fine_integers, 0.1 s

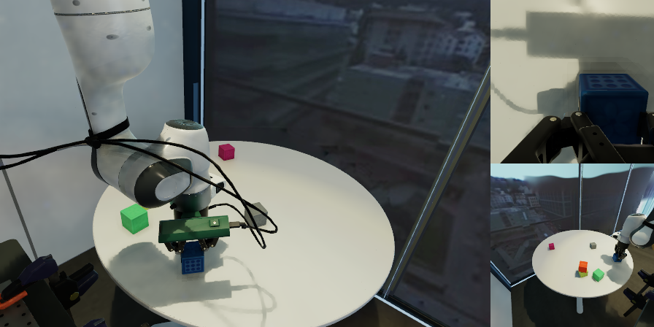R 450 -76 49, 1 -1 -100, -78 63 -1, 44. Camera 123 -460 578, 70 54 -47, 64 -77 8
45027,-7642,4893,-13568,28246,-149,4430

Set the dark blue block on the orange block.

45124,-3625,10197,-13548,28376,-18,433
